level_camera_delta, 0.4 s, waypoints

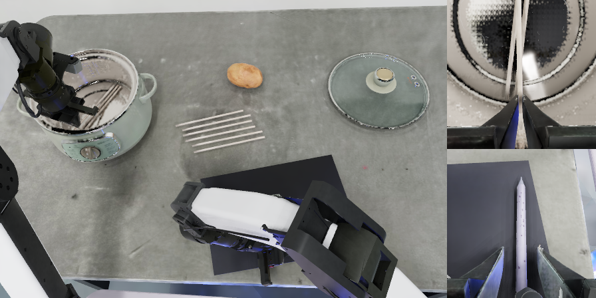R 85 703 183, 74 67 1, 2 -1 -100, 31. L -365 625 432, 1 100 4, 94 0 -35, 3. Camera 720, -6 87 49, 100 7 0

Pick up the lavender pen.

R501504500500500499499 L500504497500500500497
